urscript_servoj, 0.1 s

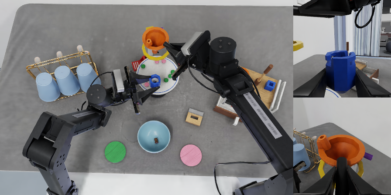R joints 23 91 81 -8 -27 -10, 430 -47 305, 60 73 -32, 77 -63 1, 14. L joints -22 108 45 78 51 -10, 353 3 215, 26 -95 15, -96 -27 -2, 34. Camera -2 2 976, 37 3 -93, 2 -100 -2
servoj([0.3994, 1.5946, 1.4096, -0.1463, -0.4655, -0.1736]) # right
rq_move(214) # right
servoj([-0.3902, 1.8803, 0.7877, 1.3529, 0.8951, -0.1703]) # left
rq_move(160) # left

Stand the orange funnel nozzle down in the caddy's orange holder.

servoj([0.3982, 1.5988, 1.5557, -0.2780, -0.4705, -0.1746]) # right
rq_move(255) # right
rq_move(255) # left
